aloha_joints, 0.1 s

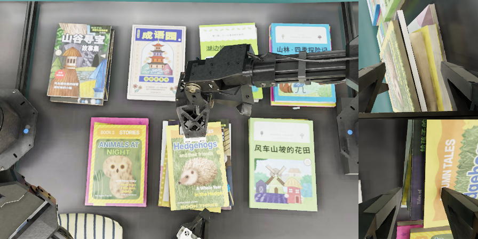R joints -7 26 1 -171 -63 -15, 20 -10 65, -13 2 -99, -99 -9 13, 40. L joints -43 54 -22 67 84 -33, -202 -37 53, 76 -54 -37, -31 21 -93, 57. Camera -169 0 809, 25 2 -97, 2 -100 -2
[-0.746, 0.944, -0.384, 1.175, 1.468, -0.571, 0.93, -0.121, 0.452, 0.020, -2.989, -1.100, -0.266, 0.66]

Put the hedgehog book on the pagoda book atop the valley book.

[-0.748, 0.940, -0.376, 1.179, 1.463, -0.578, 0.92, -0.105, 0.452, 0.033, -2.990, -1.091, -0.255, 0.66]
